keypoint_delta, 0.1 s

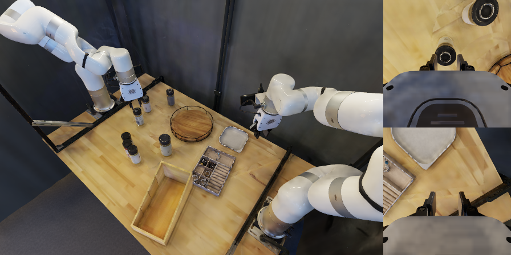R 307 725 566, 0 100 0, 97 0 25, 36. L -293 747 775, 1 100 0, 92 -1 40, 35. Camera 895, 0 77 64, 100 0 0

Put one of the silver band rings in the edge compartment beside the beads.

R500500500496500499504500501 L499511500494500500503499503
